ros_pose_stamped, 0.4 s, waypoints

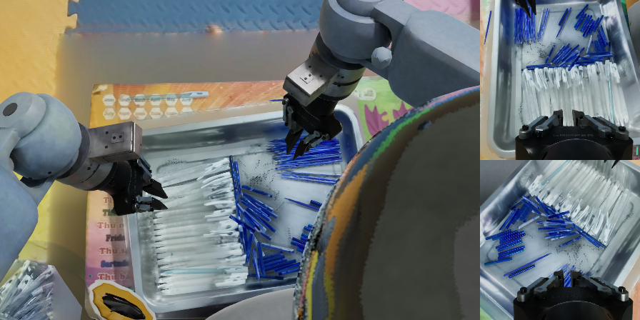R 424 -20 76, -19 22 -96, 75 67 0, 11. L 356 179 81, 0 -40 -92, -100 1 -1, 16. Camera 5 84 1130, 36 -2 -93, -6 -100 0
right_pose: {position: {x: 0.4238, y: -0.0203, z: 0.0756}, orientation: {x: -0.404, y: -0.903, z: -0.062, w: 0.135}}
right_gripper: {position: 0.0112}
left_pose: {position: {x: 0.3555, y: 0.1794, z: 0.0806}, orientation: {x: 0.686, y: -0.698, z: 0.147, w: 0.142}}
left_gripper: {position: 0.0159}

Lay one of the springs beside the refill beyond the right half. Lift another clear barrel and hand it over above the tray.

right_pose: {position: {x: 0.3779, y: -0.0108, z: 0.0451}, orientation: {x: -0.376, y: -0.915, z: -0.057, w: 0.138}}
right_gripper: {position: 0.0109}
left_pose: {position: {x: 0.2702, y: 0.1735, z: 0.0509}, orientation: {x: 0.680, y: -0.703, z: 0.146, w: 0.148}}
